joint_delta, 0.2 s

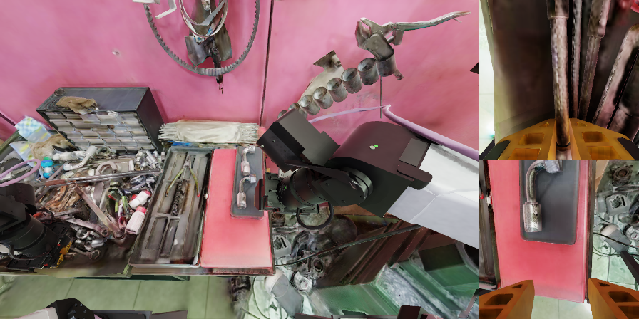R joints 47 86 76 -59 2 47, 235 -67 179, 26 24 -93, 2 -97 -24, 39. L joints 37 82 39 -44 -13 -51, 149 466 26, -9 20 -98, 100 -1 -9, 9. Camera 57 1 557, 61 1 -79, 1 -100 -1

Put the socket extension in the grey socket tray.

R500500500500500500501 L498464542397501493491
